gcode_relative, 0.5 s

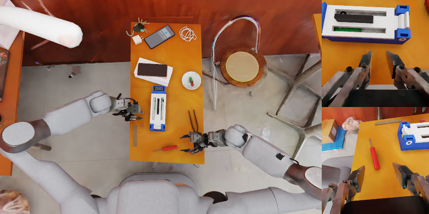R 271 -133 70, -3 74 -68, 100 2 -1, 59. L 421 66 62, -1 -56 -83, -100 2 0, 27. Camera 118 -30 1391, 25 0 -97, -1 -100 0

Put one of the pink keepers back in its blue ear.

T1 G91 G1 X3.3 Y-14.0 Z7.7 A0.4 B-0.5 C-2.0 S59.6
T2 G91 G1 X14.8 Y7.1 Z-5.8 A5.4 B-0.3 C0.7 S26.1
